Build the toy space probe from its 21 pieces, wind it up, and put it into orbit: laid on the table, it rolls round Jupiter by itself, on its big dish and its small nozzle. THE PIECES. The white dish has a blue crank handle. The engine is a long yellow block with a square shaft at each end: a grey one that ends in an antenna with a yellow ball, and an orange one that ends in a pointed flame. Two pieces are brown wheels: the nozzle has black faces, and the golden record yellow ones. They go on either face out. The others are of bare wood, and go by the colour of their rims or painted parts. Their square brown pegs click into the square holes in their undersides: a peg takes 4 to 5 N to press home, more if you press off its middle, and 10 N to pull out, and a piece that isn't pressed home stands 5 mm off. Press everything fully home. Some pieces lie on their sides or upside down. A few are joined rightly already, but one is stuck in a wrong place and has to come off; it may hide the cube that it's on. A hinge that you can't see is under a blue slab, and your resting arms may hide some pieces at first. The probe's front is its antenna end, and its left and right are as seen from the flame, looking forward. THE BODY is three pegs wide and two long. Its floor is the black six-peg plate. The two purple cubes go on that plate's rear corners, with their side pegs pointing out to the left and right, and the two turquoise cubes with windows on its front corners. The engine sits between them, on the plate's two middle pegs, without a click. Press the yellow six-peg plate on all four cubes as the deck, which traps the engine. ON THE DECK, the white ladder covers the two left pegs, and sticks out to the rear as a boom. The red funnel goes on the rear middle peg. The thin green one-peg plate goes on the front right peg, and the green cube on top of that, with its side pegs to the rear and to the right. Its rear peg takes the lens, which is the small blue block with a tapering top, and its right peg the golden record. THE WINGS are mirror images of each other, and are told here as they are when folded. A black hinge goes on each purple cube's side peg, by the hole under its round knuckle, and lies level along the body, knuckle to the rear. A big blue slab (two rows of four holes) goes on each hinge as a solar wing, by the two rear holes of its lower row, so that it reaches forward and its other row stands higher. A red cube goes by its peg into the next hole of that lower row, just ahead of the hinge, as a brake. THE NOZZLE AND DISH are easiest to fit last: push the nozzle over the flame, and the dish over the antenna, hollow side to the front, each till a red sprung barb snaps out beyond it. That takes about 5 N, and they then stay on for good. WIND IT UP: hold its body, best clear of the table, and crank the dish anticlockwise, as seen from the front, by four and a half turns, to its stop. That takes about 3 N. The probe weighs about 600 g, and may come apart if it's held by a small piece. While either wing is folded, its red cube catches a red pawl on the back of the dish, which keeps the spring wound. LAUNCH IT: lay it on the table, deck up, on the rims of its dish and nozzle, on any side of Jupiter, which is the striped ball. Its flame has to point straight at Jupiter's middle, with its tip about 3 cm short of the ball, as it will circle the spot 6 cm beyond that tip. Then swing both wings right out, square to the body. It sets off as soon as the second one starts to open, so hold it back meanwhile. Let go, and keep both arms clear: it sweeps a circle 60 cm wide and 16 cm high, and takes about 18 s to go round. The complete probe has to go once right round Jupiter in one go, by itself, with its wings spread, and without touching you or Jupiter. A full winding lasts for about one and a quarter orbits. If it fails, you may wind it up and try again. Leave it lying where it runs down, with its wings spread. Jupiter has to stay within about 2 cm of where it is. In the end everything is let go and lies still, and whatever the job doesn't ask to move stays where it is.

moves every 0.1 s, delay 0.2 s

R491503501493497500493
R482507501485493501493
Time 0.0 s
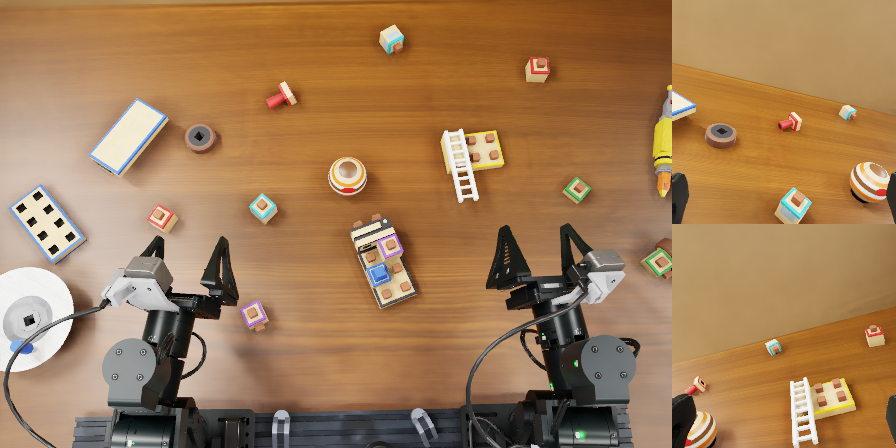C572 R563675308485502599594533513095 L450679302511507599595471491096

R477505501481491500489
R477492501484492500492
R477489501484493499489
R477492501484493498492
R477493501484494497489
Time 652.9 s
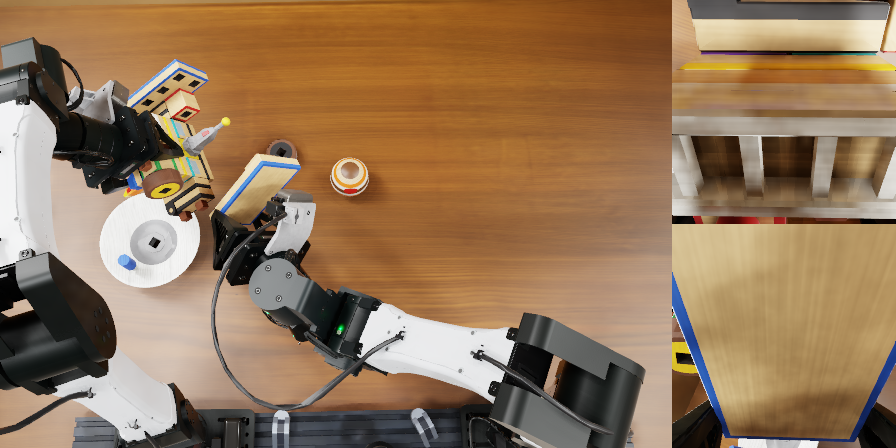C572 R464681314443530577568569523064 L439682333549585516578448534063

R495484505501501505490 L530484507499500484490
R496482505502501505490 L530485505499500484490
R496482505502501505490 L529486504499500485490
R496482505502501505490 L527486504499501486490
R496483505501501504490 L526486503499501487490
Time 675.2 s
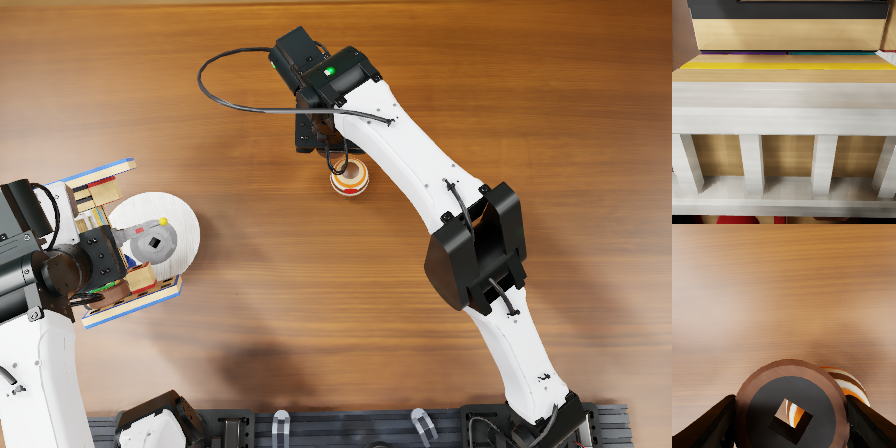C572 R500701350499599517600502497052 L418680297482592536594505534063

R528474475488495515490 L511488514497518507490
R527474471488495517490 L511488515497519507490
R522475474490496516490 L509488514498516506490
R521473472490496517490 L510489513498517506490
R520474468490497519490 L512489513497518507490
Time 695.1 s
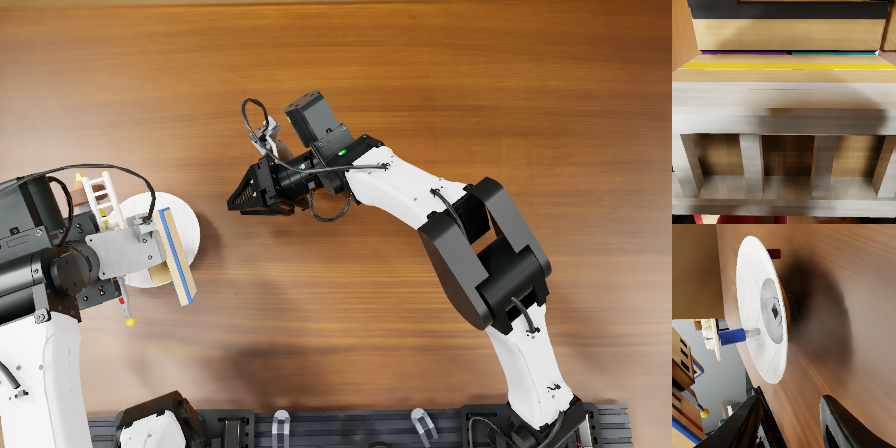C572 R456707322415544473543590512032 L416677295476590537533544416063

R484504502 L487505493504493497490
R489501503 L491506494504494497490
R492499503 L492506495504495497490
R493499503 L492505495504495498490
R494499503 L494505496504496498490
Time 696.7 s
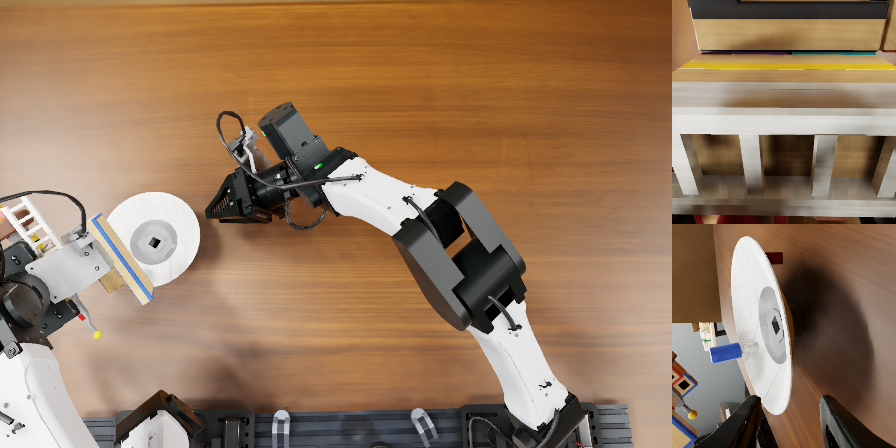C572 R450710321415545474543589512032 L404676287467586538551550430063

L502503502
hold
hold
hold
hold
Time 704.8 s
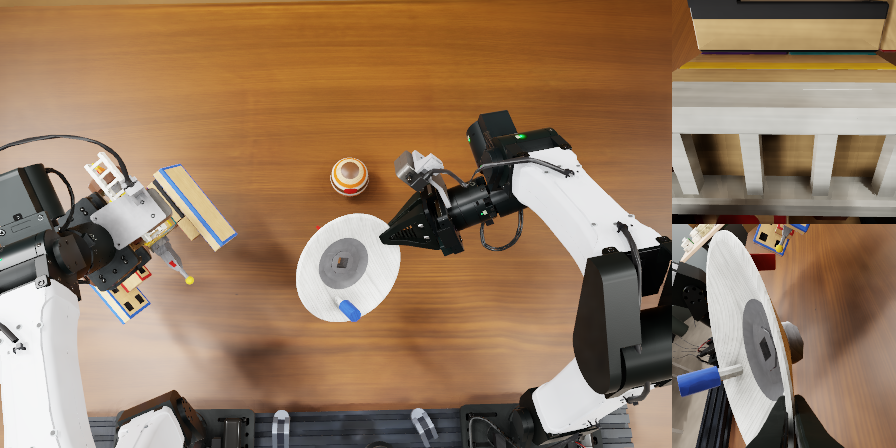C572 R515684305411537474499556583004 L429686308510588546564530429063

R514479476517502513497 L544490522501503478490
R510481474515502512497 L548488521500504477490
R507483477511502510497 L544487519501504478490
R502485494507502509497 L546486517499503477490
R498488507503502507497 L549487515497504477490
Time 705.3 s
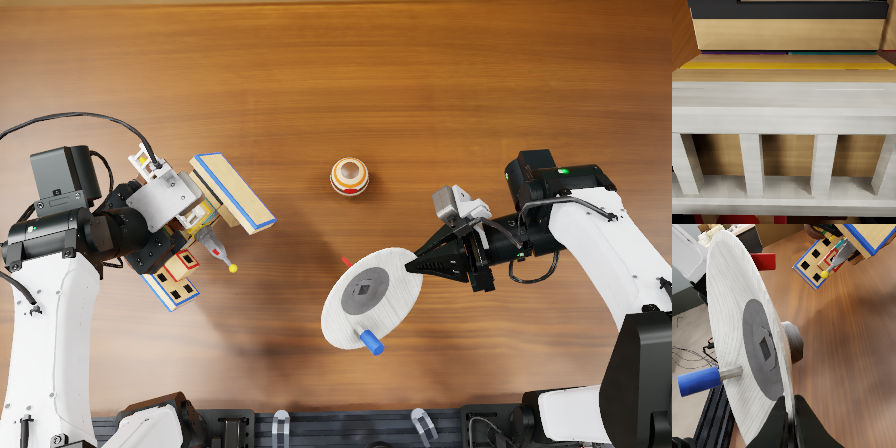C572 R521678294406529480492538592004 L443689313529586541566513426063

R497491511500502506497 L546487513497504478490
R498493510498502504497 L548486511496504477490
R499493508498502503497 L550485509495504477490
R499492508499502503497 L546484509495504479490
R499492508499502503497 L546484506494504478490
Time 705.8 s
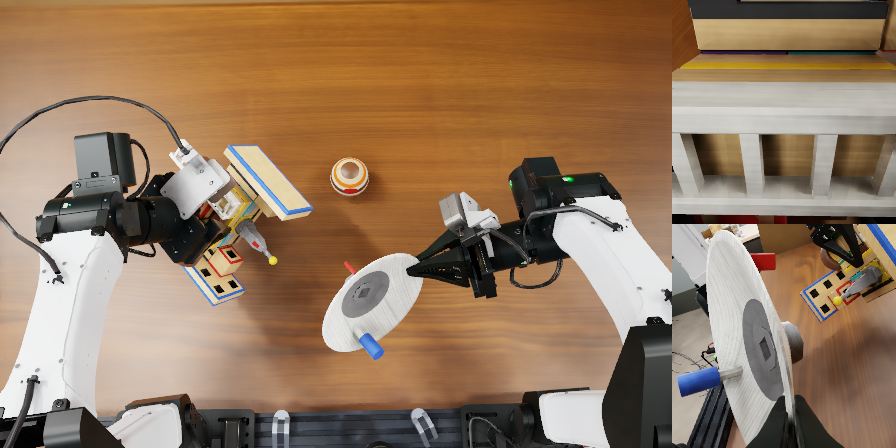C572 R521677294405526481491535593004 L457690315545583534565495425063

R500492507499502503497 L543484505494504479490
R500492507499502502497 L543484504494505479490
R500494506 L536483503495505482490
R500496503 L532481503496504483490
R500499502 L529481504497504484490
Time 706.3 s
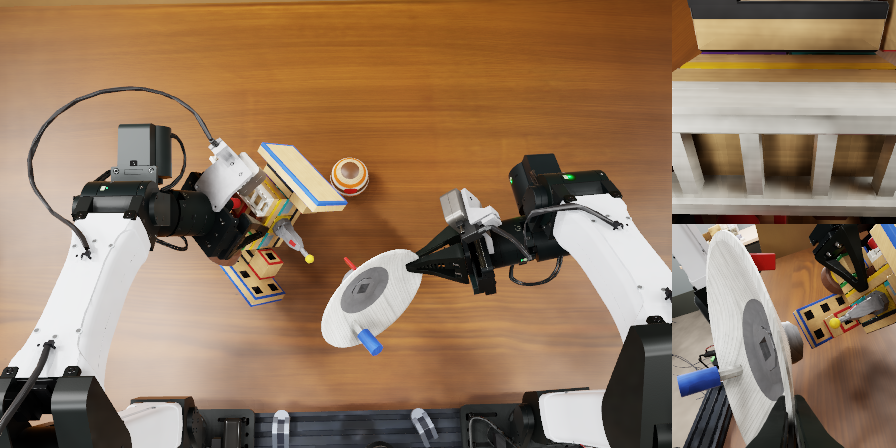C572 R520675295405524482491533594004 L469692315557578524562477425063

L528481503497504485490
L526482503498504486490
L525481503498504486490
L524482503498504486490
L524483503498505486490
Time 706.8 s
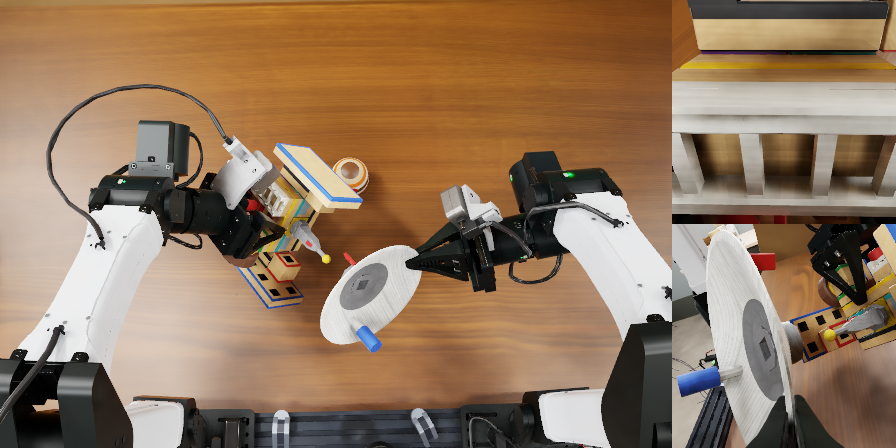C572 R520675296404523482491535593004 L475692315562576520560470426063

L524482503499505486490
L521481503500505487490
L518481503500504488490
L516481504501504489490
L515481504501504489490
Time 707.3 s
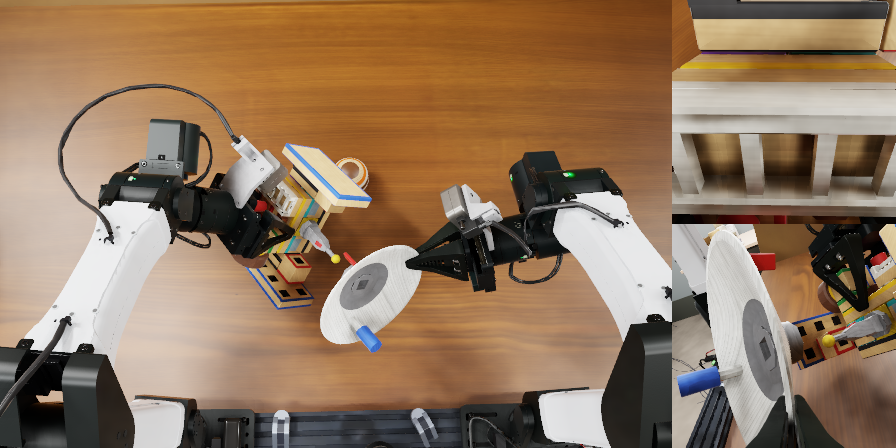C572 R520675296404523482491535593004 L477692314565574517559465427063

L515481504501504489490
L515481504501504489490
L513484502501504490490
L511488499500503492490
L508493497499503494490
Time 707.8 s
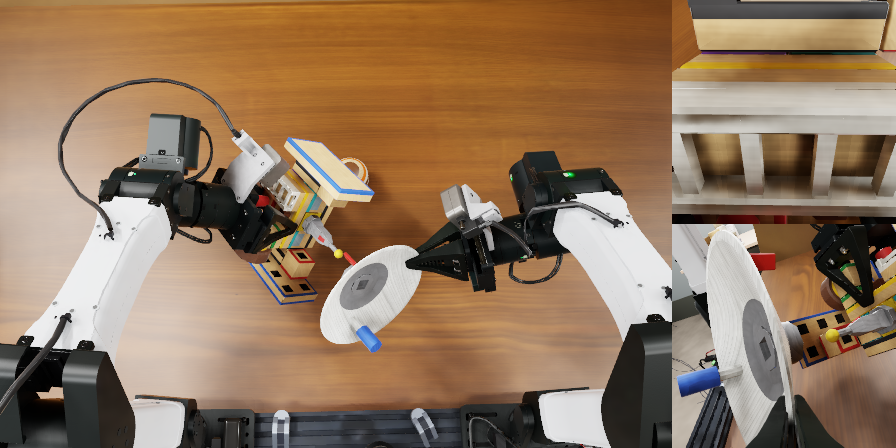C572 R520675296404523482491535593004 L479689316568571517557464426063

L505495497499502496490
L503497499
L501498500
hold
hold
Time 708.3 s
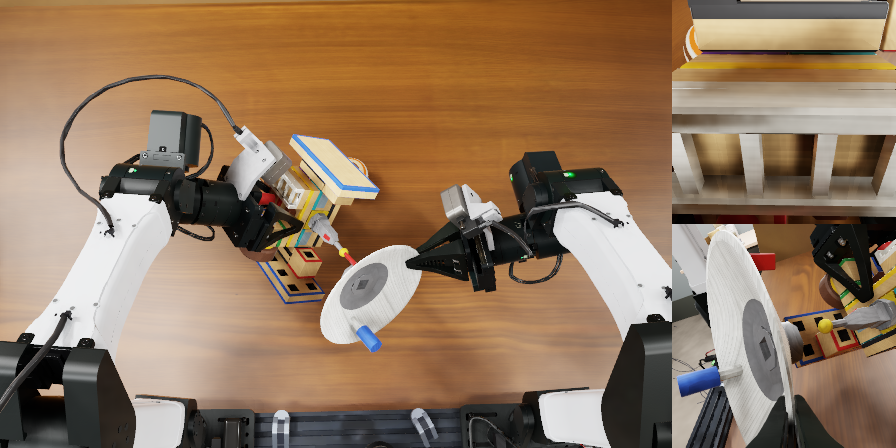C572 R520675296404523482491535593004 L481687316572568515553460425063

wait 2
R499500502
R498500504501502500497
R497499507
R497497504498503500497
R496496501498503501497
R496494500498503501497
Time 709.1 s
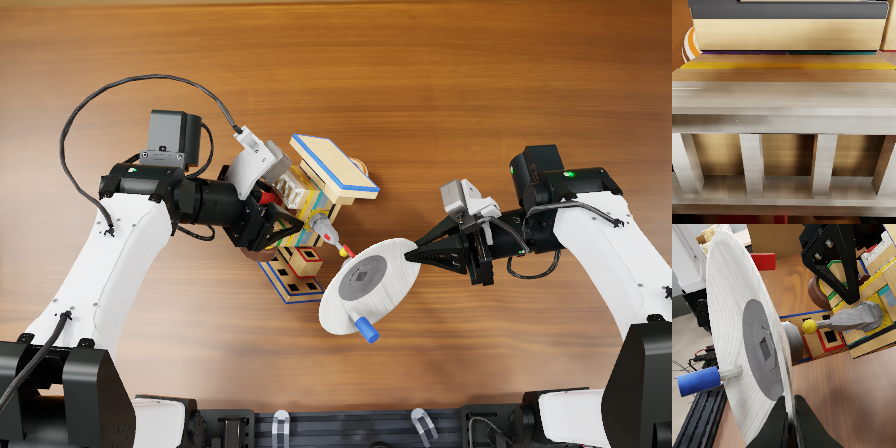C572 R520676299404524485494532595004 L481687315572568515553460425063

R496495495495502501497
R497499492494501501497
R497501491495500501497
R498501491497499501497
R498501491
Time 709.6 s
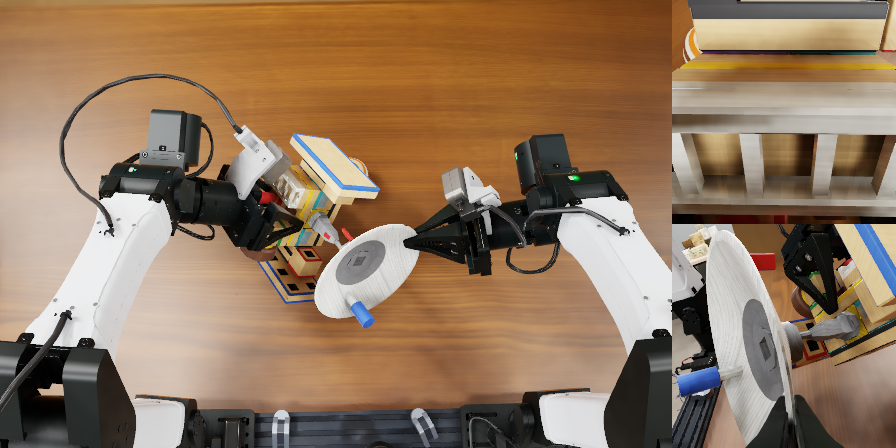C572 R519674302404524489498532595004 L481687316572568515553461425063

R498501491
R498501491
R498501492
R498500493
R498499495
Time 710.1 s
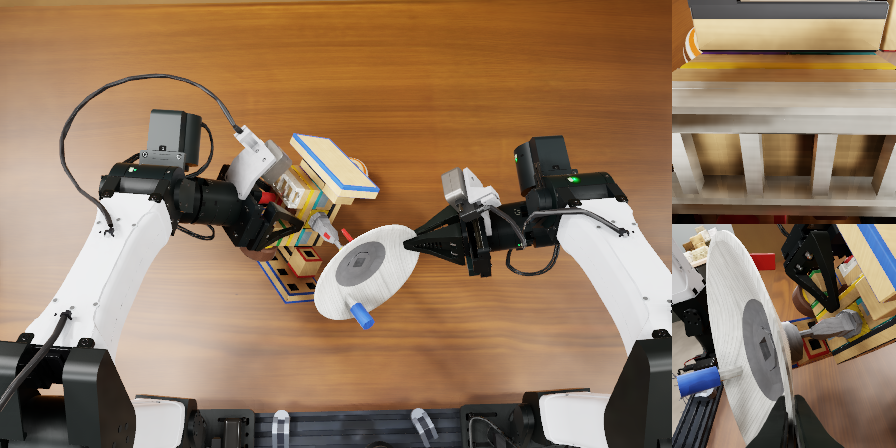C572 R519674302404524489497533594004 L481687316572568515553461425063

R499499497
hold
hold
hold
R499503502498500500497
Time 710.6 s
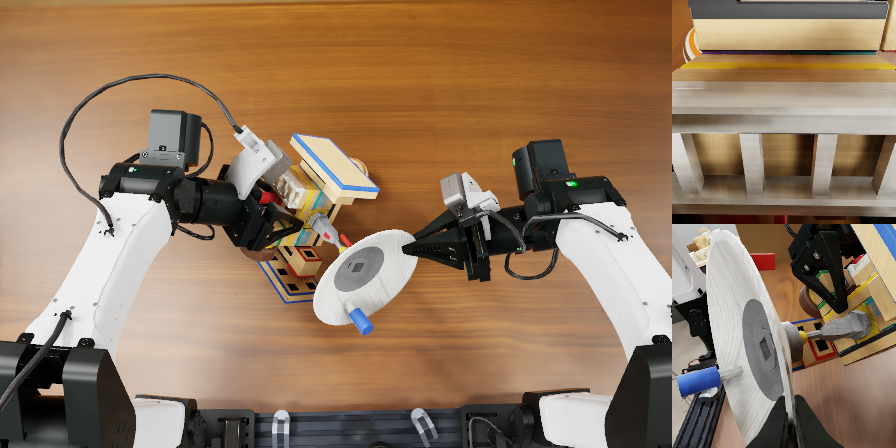C572 R519674300403523488496533594004 L481687316572568515553461425063

R497507505
R496508507
R496509508496501499497
R495510509494501499497
R495510510493501499497
R494512511493501499497
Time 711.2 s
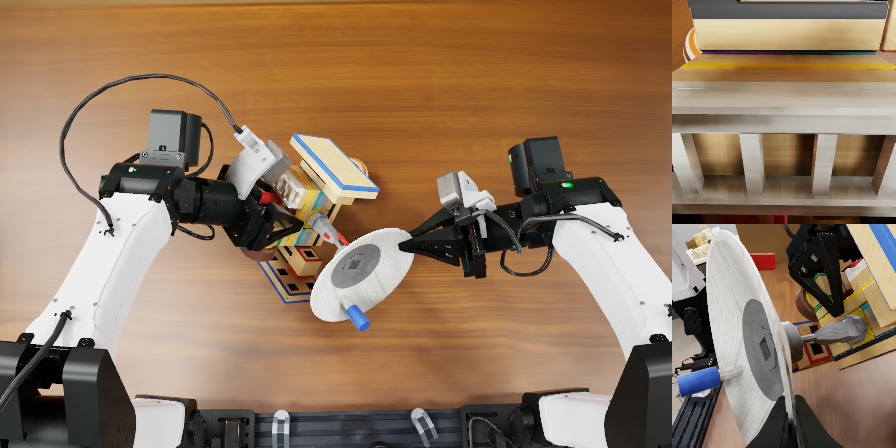C572 R517675302403523489496529596004 L481687316572568515553461425063

R494512512494501498497
R494512513495501497497
R495512515495502496497
R497510513496502496497
R497510514496502496497
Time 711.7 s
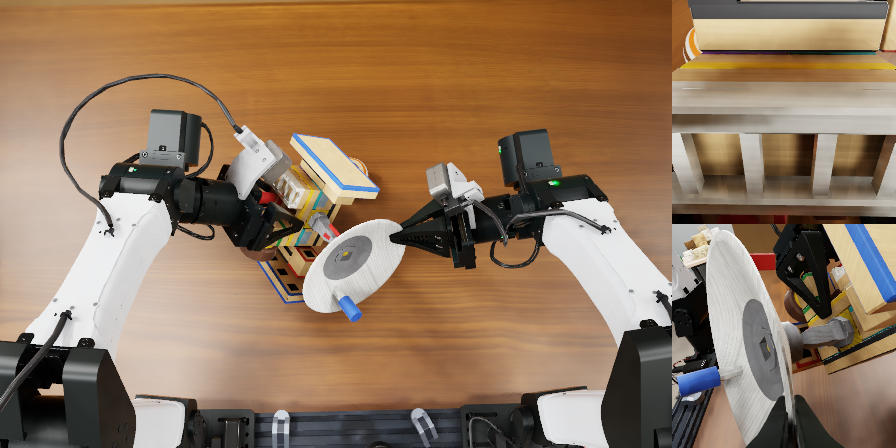C572 R515677306403523488495530595004 L481687316572568515553461425063

R496510515498502496497
R496510516499502496497
R497508513498502496497
R498503507497501498497
R499499503498501500497
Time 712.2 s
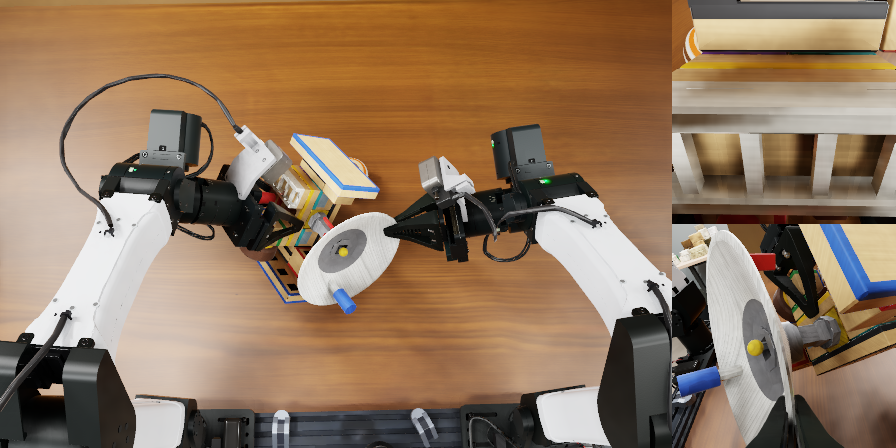C572 R513679308404524488496531595004 L481687316572568515553461425063

R499499504
R499500504
R500500503
R500500503
R500500503
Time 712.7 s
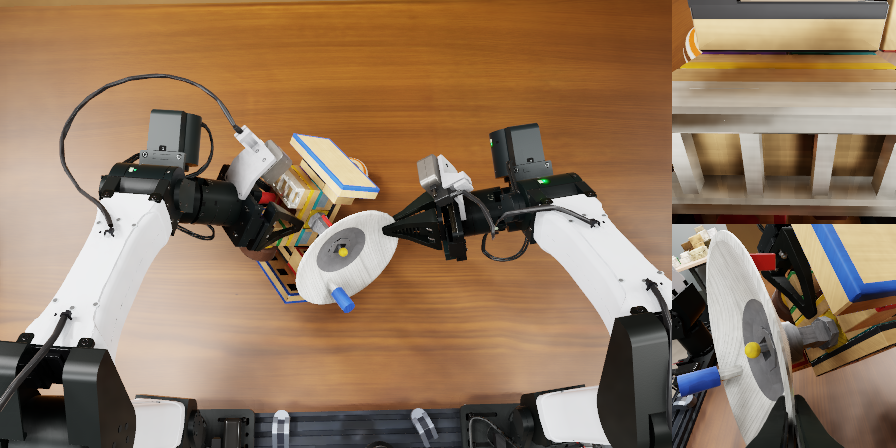C572 R513678308404523488496533594004 L481687316572568515553461425063

R500500503
R500500503
R500500502
R500500502
hold
hold
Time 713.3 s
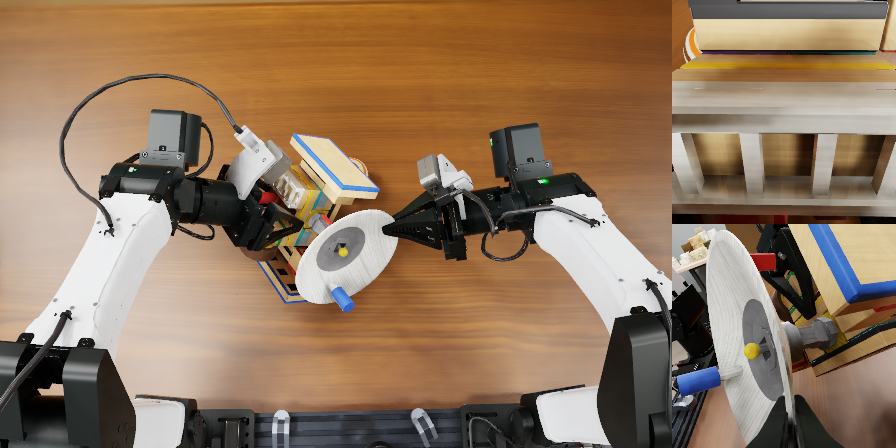C572 R513678308403523488497533594004 L481687316572568515553461425063

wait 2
R500506506501501498497 L506496495500502496490
R501512509503502496497 L512492491499504493490
R501517513502504493497 L517488487498506490490
R502522515501505490497 L521484484498507487490
R504525515500506488497 L521482483498507486490
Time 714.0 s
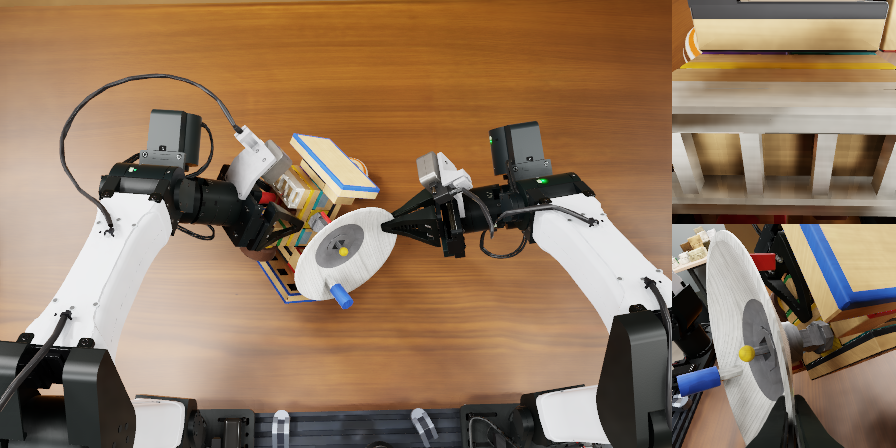C572 R512678310403523489496529596004 L482687315573567514552460424063

R505528516500506487497 L522481481497508485490
R505526515501506487497 L521481482497507485490
R505525514501506487497 L521481482498507485490
R505525513502506487497 L521481483498507485490
R506525513502506487497 L521481482497507485490
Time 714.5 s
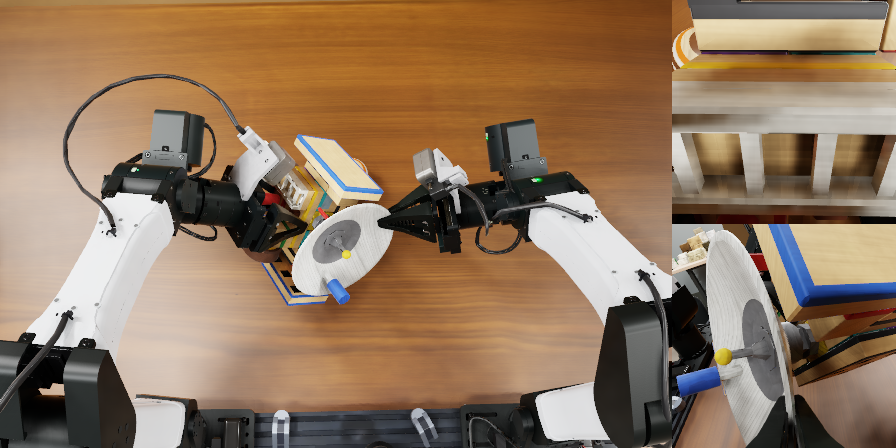C572 R512679311403522489496531595004 L483686315574566514550459424063

R504520509501504490497 L515486486498505489490
R503516506500503492497 L511490489499504492490
R502513504500503494497 L507493492499503494490
R502513505500503494497 L507493492499503494490
R502512503499502495497 L505495494499502496490
R501510501499502496497 L503497496500501497490
R501508500499501497497 L501498497500501499490
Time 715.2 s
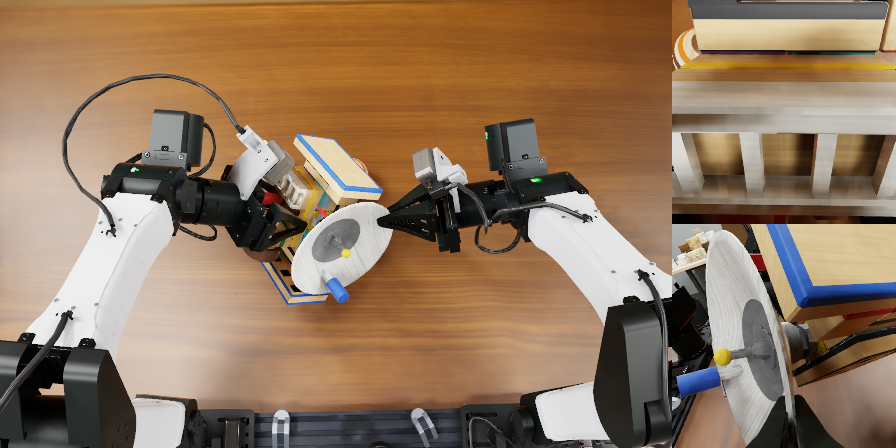C572 R511679311403522489496531595004 L483686315574566514551459424063

R501507499498501498497 L499500498500500500490
R501505499 L497501500500499501490
R500503497498500499497 L496503501501499502490
R500503497 L496503501
R500503497 L496503501
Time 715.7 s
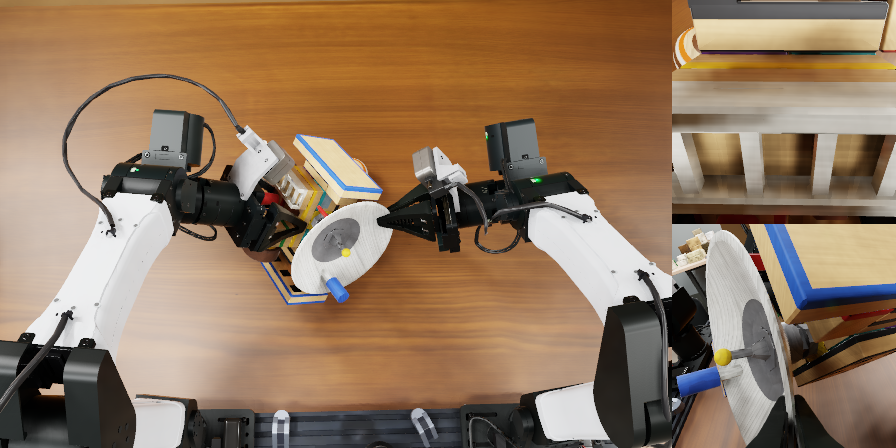C572 R511679311403522489497531595004 L482687315574566514551459424063

R500503497 L496503501
R500503497 L497503501
R500503497 L497503501
R500503497 L497503501
R500503497 L497503501
R500502497 L497503501
R500501498 L498502500
L498502500
L498501501
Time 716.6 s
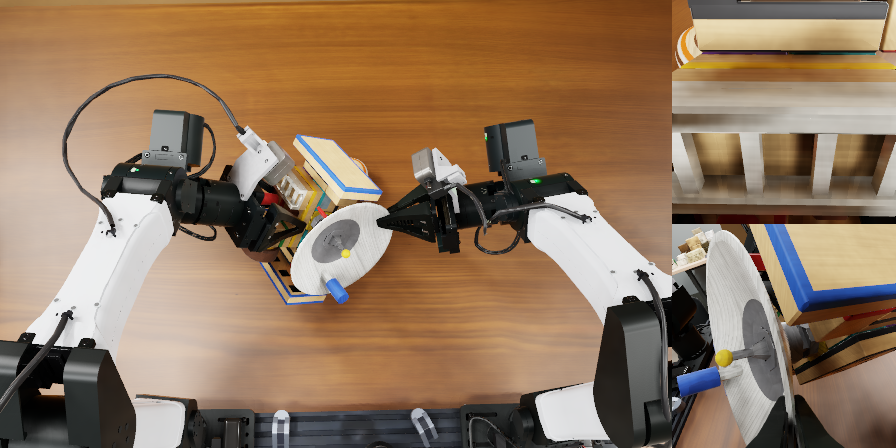C572 R511680311403523489497532595004 L482687315573567514551460424063

L498500501
L498500501
hold
hold
hold
hold
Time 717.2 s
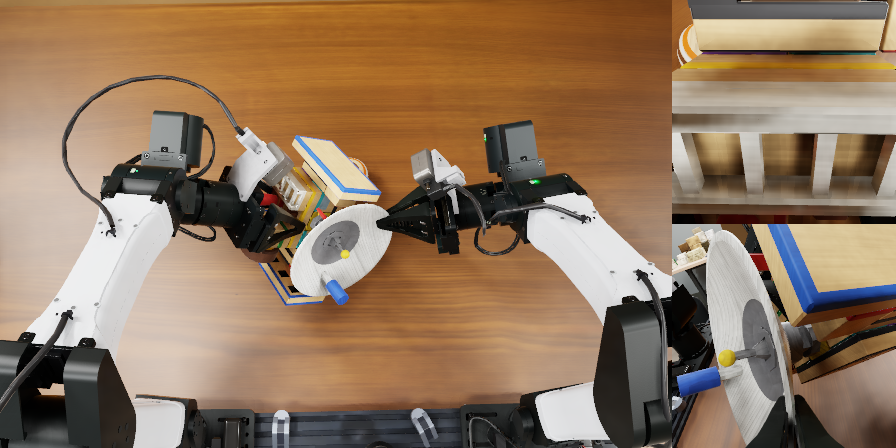C572 R511680311403523489497532595004 L482688315572567515552461424063

hold
L502499499
L502499499
L502498499
L502498499
R501508508502504496497 L510492493499503495490
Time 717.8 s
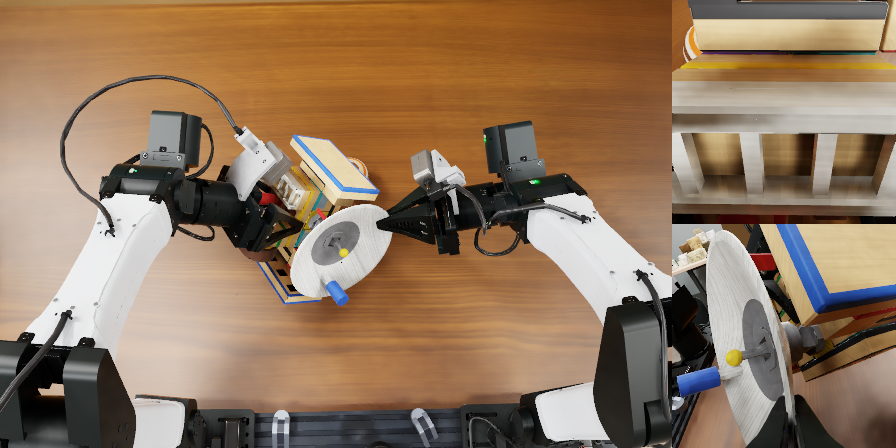C572 R511680311403523489497533594004 L481688315572568515553461424063

R502516515504508491497 L519486487498505490490
R503522521503510487497 L524481482497508485490
R505528527503511483497 L529476477495509481490
R507531530503512482497 L532471475495510480490
R509535535505513480497 L534468473495511478490
R509533533505512481497 L531468476496510479490
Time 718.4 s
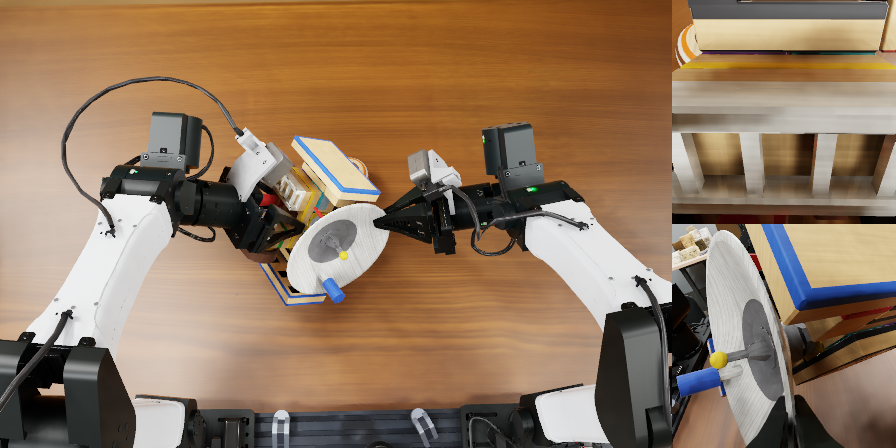C572 R510681312403525491499531595004 L482688314574566514551459424063

R509533533506512481497 L531468476496510479490
R509533532506512481497 L531468476496510479490
R509533532506512482497 L532468476496510479490
R507526526504509486497 L524474482497508483490
R505521520503507489497 L518479486497506487490
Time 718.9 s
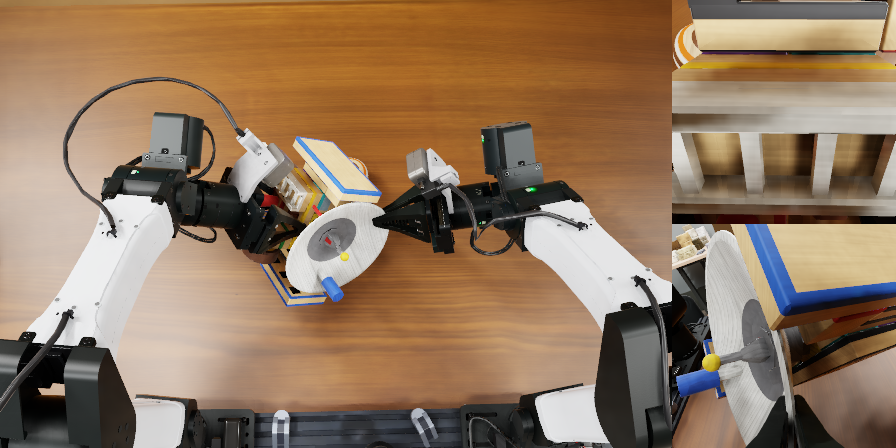C572 R510681312404525492500531595004 L482688315574566514551460424063

R503517516502505492497 L514483489498504490490
R503517516502505492497 L514483489498504490490
R502514513501504494497 L511487492498503493490
R501511511501503496497 L508489494499502495490
R500509509501502497497 L506491496499501496490
R499508508500502497497 L504493497499501497490
R499506506500501499497 L502495498499500499490
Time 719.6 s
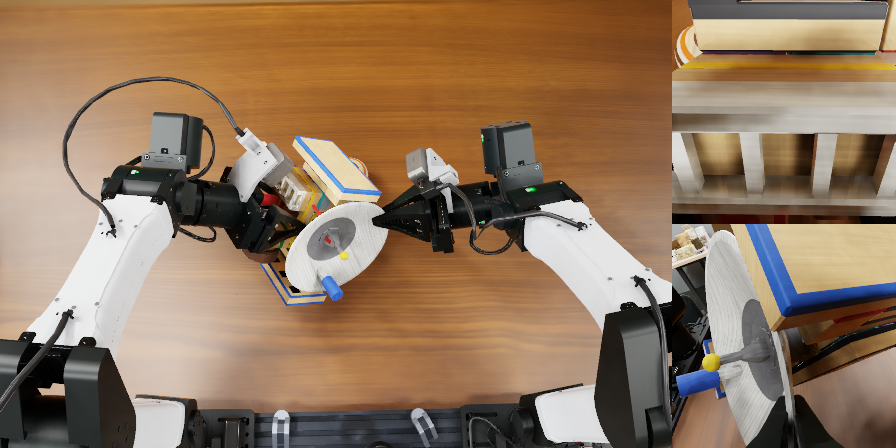C572 R510681312404525492500531595004 L482688315573566514551460424063

R499505505500501500497 L501496499499500500490
R499503504500500501497 L500498500500499501490
R498501503 L499499501
R498501503 L499498501
R499501503 L499498501
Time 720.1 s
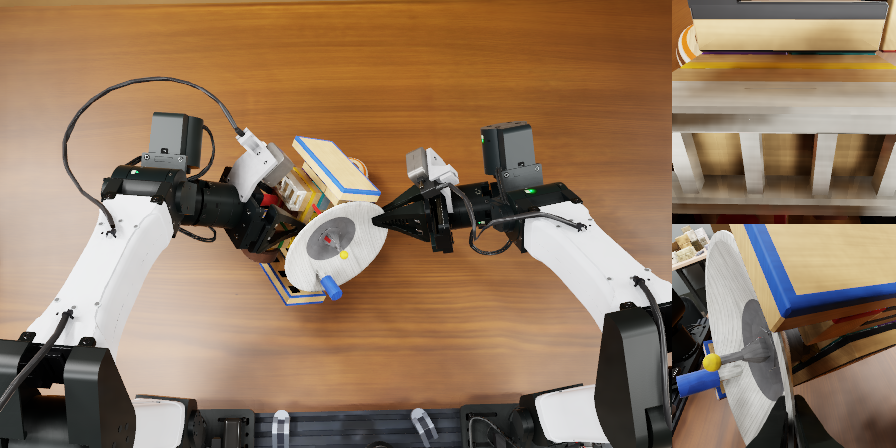C572 R510681312403525492500532595004 L482688315573567515551460424063

R499501503
R499501503
R499501503
R499501503
R499501503
R499501503
R499501502
R500501502
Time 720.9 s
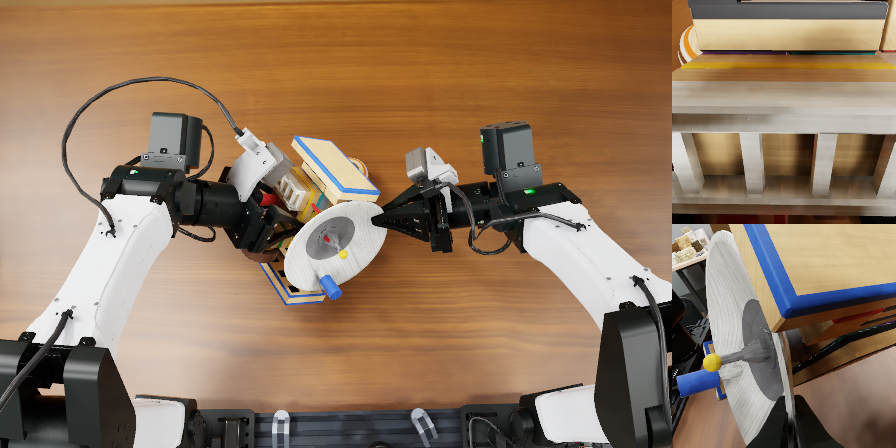C572 R510681312403524492500532595004 L482688315573567515552460424063

L501498500
L501498501
L501497501
L501497501
L501498501
L501498501
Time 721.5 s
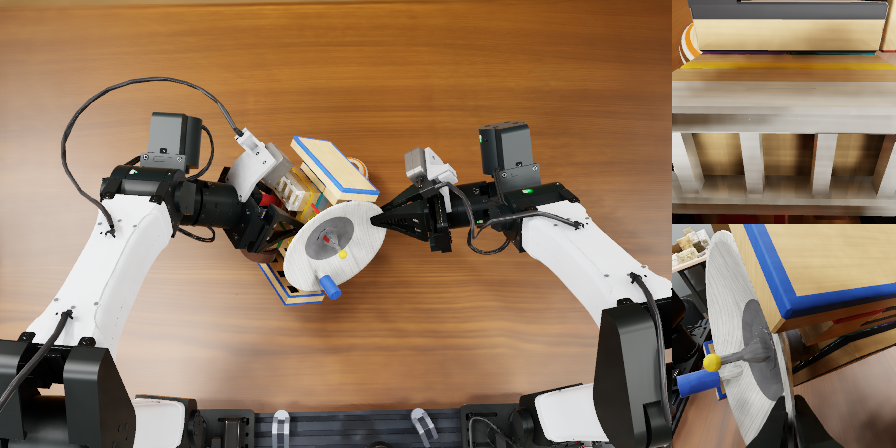C572 R509682312403524492500532595004 L481688315572567515552460425063

L501498501
R500500501500500500527 L501498501
R500500501500499500527 L501498501
R500500501500500500517 L501498501
L501497501
L501497501
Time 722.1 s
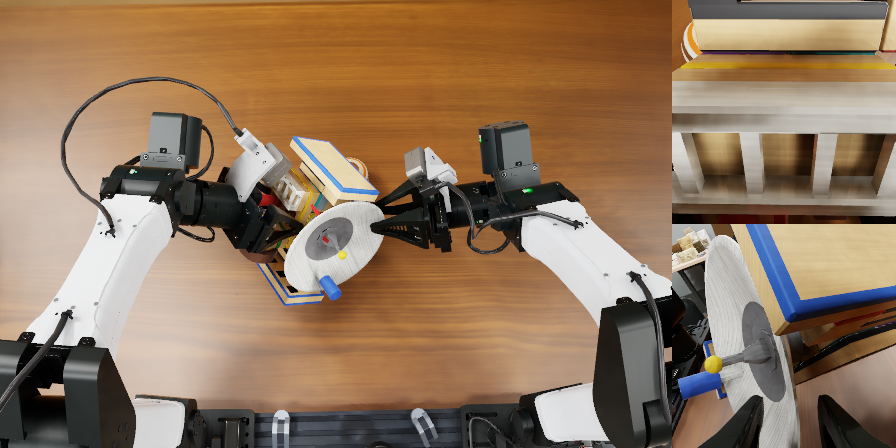C572 R509682313403524491500532595030 L481688315572568515553461425063

L502497501
R512496503 L502497501
R525493506500501501500 L502497501
R533485504508501500500 L501497501
R534479499517500498500 L501498500
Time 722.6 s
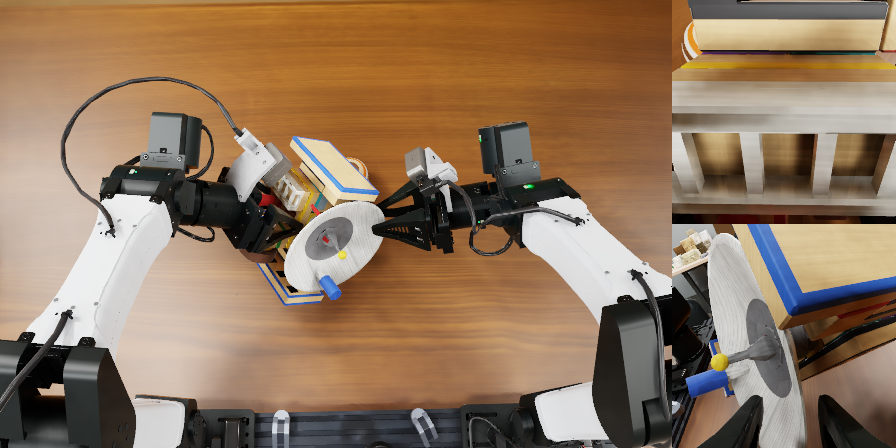C572 R512681312404525490501541591030 L481688315572568515553461425063

R528477496522499497500 L501498500
R522477488524498495506 L505497495496498499490
R517476477523498493506 L509496491491496499490
R515474470521499491500 L512496487487494499490
R512482477515499493500 L510498488488495499490
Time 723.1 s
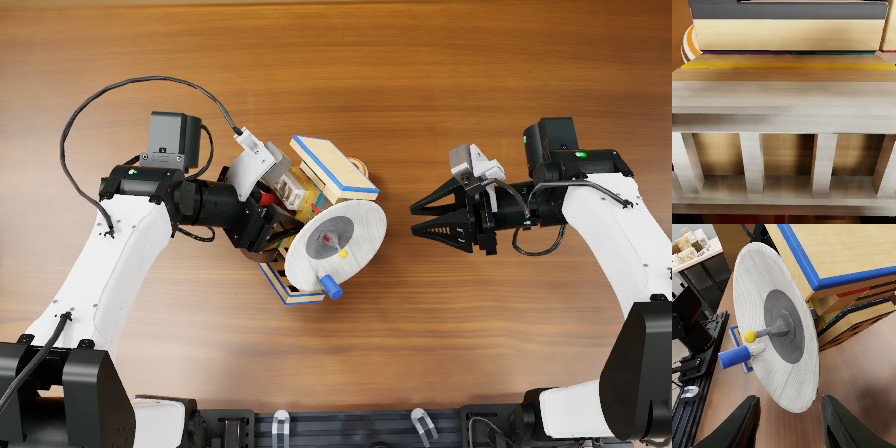C572 R523673308404529494503532595035 L482687315572567515554459426063

R511488474512500492500 L508499488487494499490
R510491471511500491500 L508499487486493500490
R511486463512501490500 L511498484484492500490
R508493471508501492500 L508498488488494500490
R508499470507501492500 L507500487487493500490
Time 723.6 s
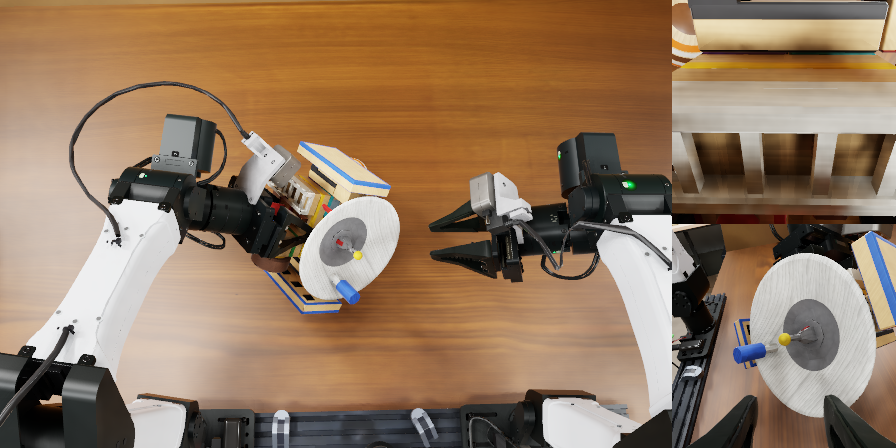C572 R527662297407537500504512599035 L487685310573568509557447437063

R508503465505501491500 L507501485485493501490
R509501458507501490500 L509501481483492501490
R503505464507501491500 L511501477480491501490
R496512474505501492500 L511500475478489502490
R496515484499501495500 L507504480481491502490
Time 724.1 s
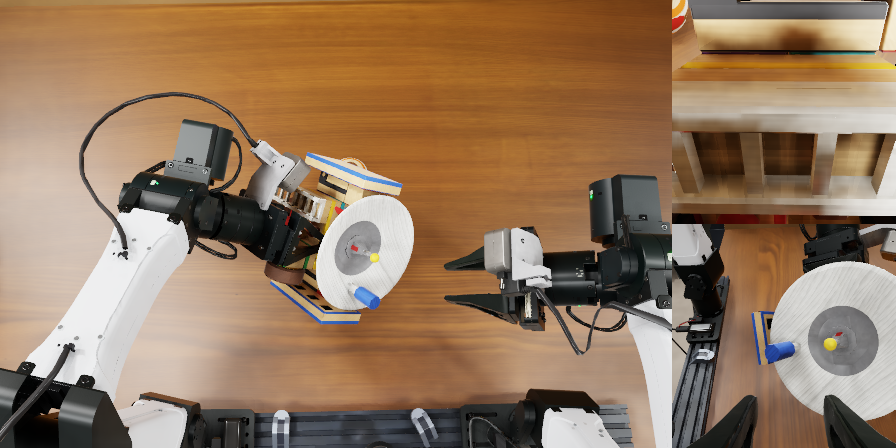C572 R529656283410544507506497600035 L491683305574567504560437451063

R499514490493502496500 L505505480482491503490
R501513495493502497500 L504507481482491503490
R501513497494501498500 L505507478482492503490
R500512497495501498500 L502509483486493503490
R500512496495501498500 L501511484486494504490
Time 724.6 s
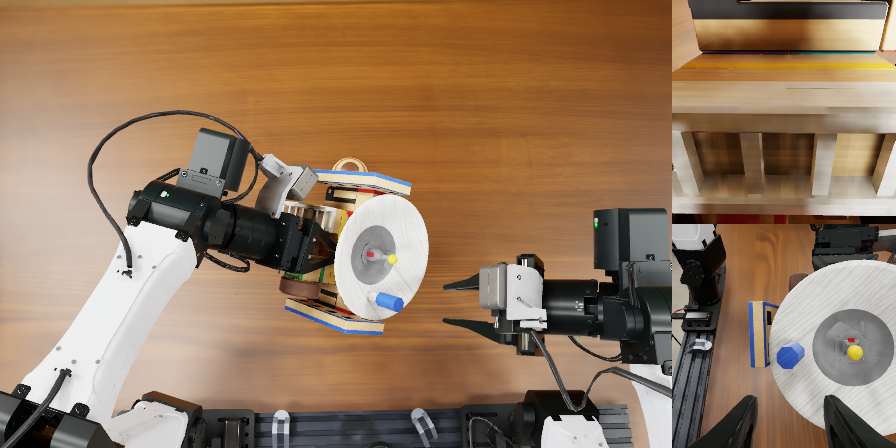C572 R529657279412547509506491599035 L495680298574567498564429470063

R501508497496501499500 L500513484487495504490
R501505499 L500513483487496504490
R500502499 L500513484487496504490
L499513483487496505490
L500513483488496505490
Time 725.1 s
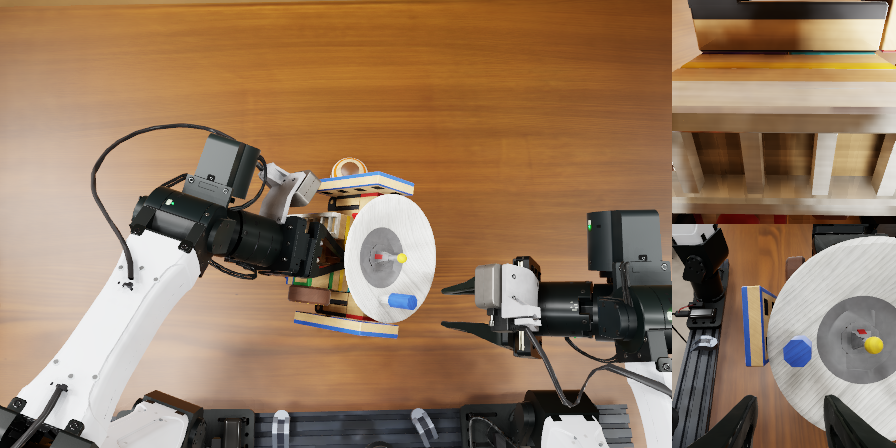C572 R529660279413548508507496600035 L496678295574567496566427482063

L499512486490497504490
L497513490493498504490
L496515492494499504490
L496516492494499504490
L496515492495500504490
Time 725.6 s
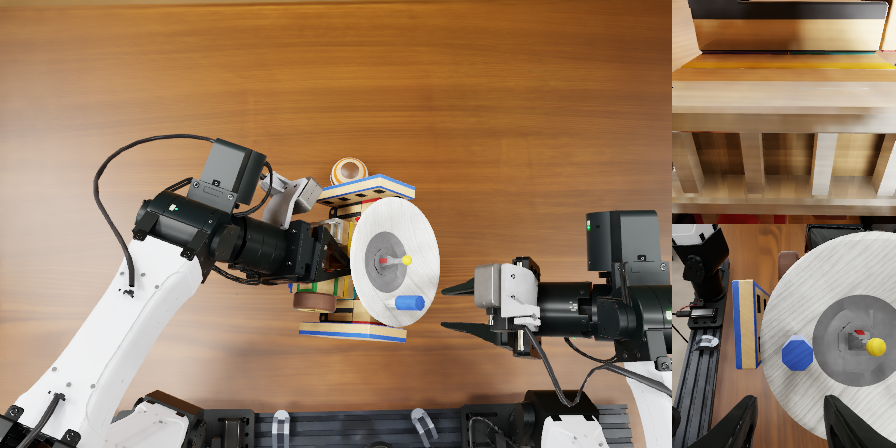C572 R529660279413548508507497600035 L498678293574567494566426489063

L496516492495500504490
L496515493496500504490
L497512495497500503490
L498508498
L499505500
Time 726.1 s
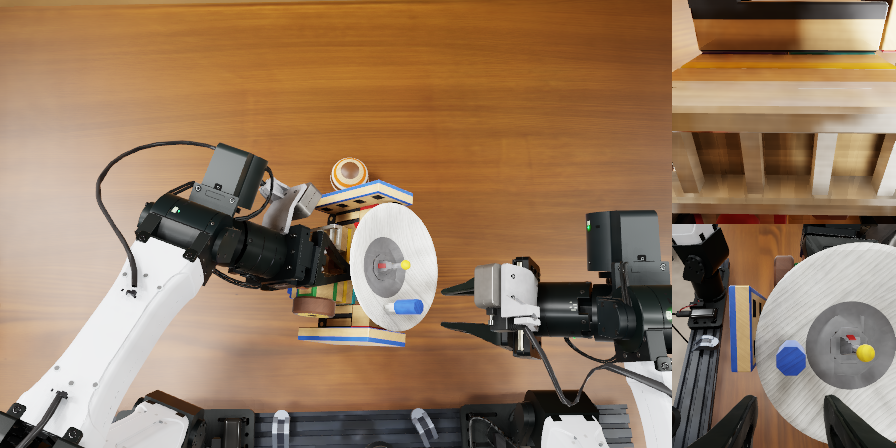C572 R529660279413548508507497600035 L497680291572568491568427492063

L499503500
L500502500
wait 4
R492504501
R485508501
R488508497497500500500
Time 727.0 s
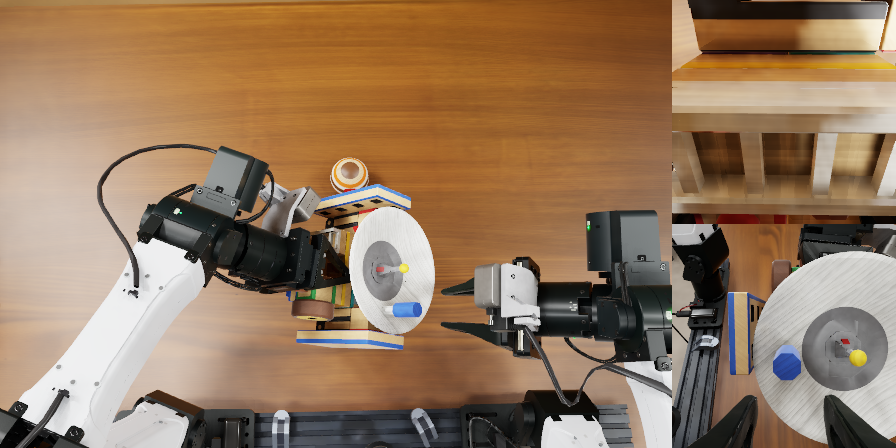C572 R528660280412548508506494600035 L497681291572569491569428492063

R489509496493502499500
R489509500495502499500
R490509499495502498500
R492509499495503498500
R493507501497503498500
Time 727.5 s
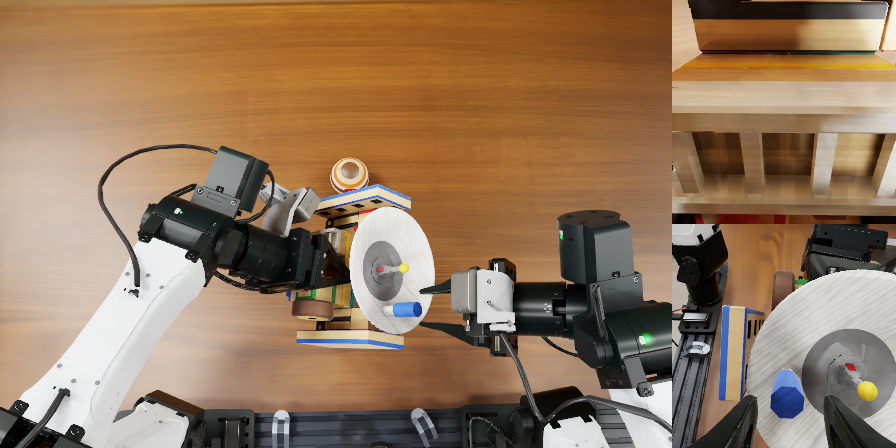C572 R522663279412546507504493600035 L497681291572569491569428492063

R493507501497503498500
R495506501497503498500
R495506501497503498500
R494506501498502498500
R496505501
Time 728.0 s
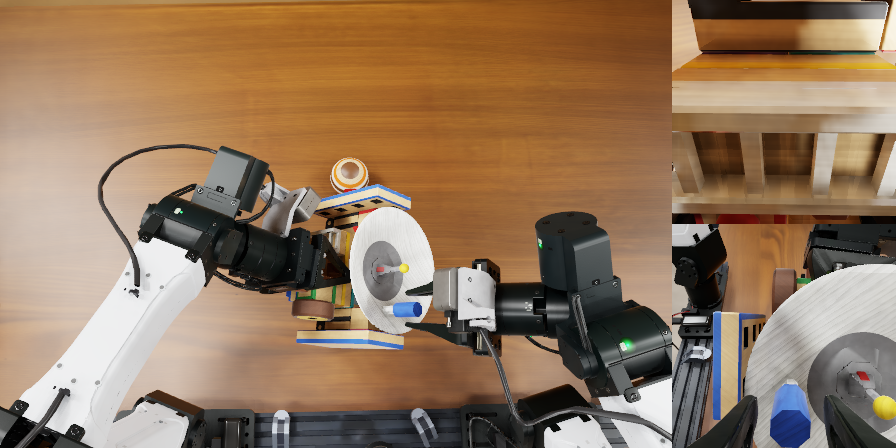C572 R519665279412547507505495600035 L497681291572569491569428493063

R499504501
R500502502
hold
hold
R500501501501501499473
